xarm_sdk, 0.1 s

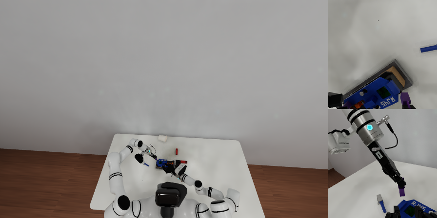R 329 32 157, 53 74 -41, 71 -66 -27, 29. L 413 118 131, 7 -47 -88, 67 67 -30, 4. Camera -51 22 1338, 66 3 -75, 4 -100 0
right.set_servo_cartesian([328.7, 31.8, 157.3, -147.1, -60.7, 17.7])
right.set_gripper_position(401)
left.set_servo_cartesian([413.0, 118.1, 131.1, -161.0, 21.6, 142.2])
left.set_gripper_position(50)

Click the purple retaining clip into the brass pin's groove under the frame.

right.set_servo_cartesian([328.9, 31.6, 157.5, -147.2, -60.7, 17.9])
right.set_gripper_position(413)
left.set_servo_cartesian([403.5, 100.2, 153.0, -156.7, 18.5, 146.1])
left.set_gripper_position(0)
